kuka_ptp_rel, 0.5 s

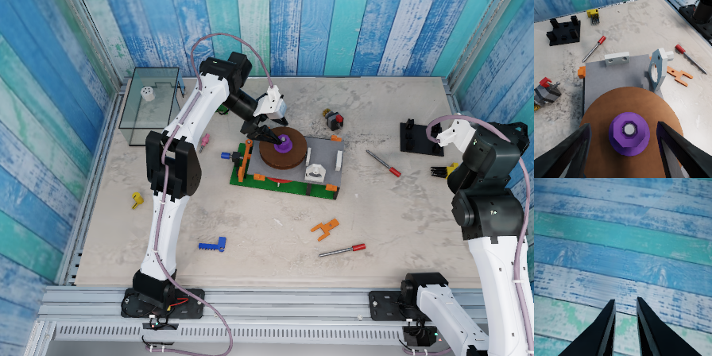R joints 2 45 60 -26 50 -90, 242 -421 390, 67 -73 -13, 20 1 98, 18. L joints -20 135 134 -83 53 86, 398 17 185, -21 -78 -59, -96 29 -3, 57. Camera -177 29 949, 49 2 -87, 2 -100 -2

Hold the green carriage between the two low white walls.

L: PTP_REL {A1 -0.18, A2 -9.84, A3 -6.67, A4 7.11, A5 -15.47, A6 -18.29}
L: GRIP(58.5)
